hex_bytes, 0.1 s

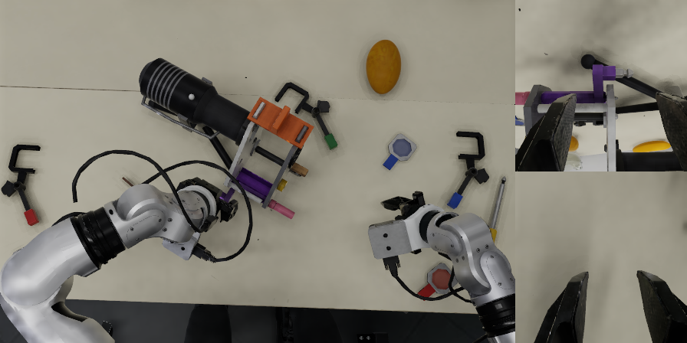R 220 766 121, -32 90 30, -28 -40 87, 34. L -68 740 150, 21 91 36, -86 -1 51, 58. Camera 840, 0 97 25, 100 0 0

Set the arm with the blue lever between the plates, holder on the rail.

7767CC7F884576775394C80080080080080080047A
